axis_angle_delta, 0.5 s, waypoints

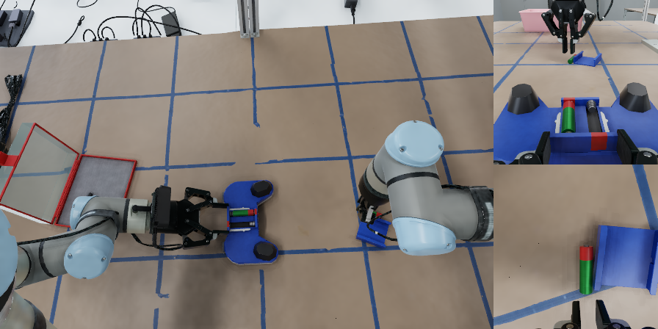R 407 -247 46, 0 0 -100, -94 33 0, 18. L 388 76 50, 0 -95 -31, -100 0 0, 62. Camera 171 -12 823, 42 4 -91, -3 -100 -6

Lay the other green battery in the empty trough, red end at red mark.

right position: 0.0 0.0 -2.7; rotation: 0.04 0.70 -0.71 0.1; gripper: 1.7
left position: 0.0 0.0 0.0; rotation: -0.99 -0.07 -0.12 0.1; gripper: 2.2
